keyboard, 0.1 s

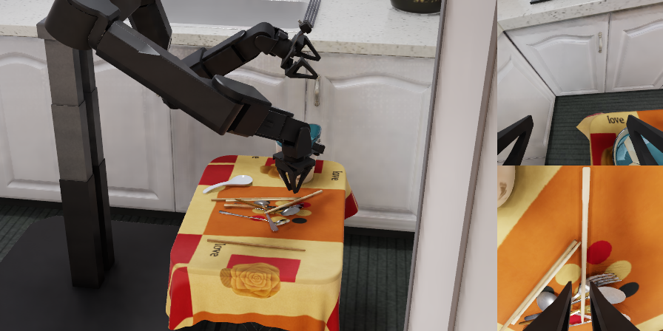R 120 998 1816, 1 100 0, 65 0 -76, 18. L 187 747 2074, 86 51 -3, -14 18 -97, 99. Base. Camera 1052, 0 46 89, 100 0 0

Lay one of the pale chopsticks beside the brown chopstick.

R> d3 f2 w2
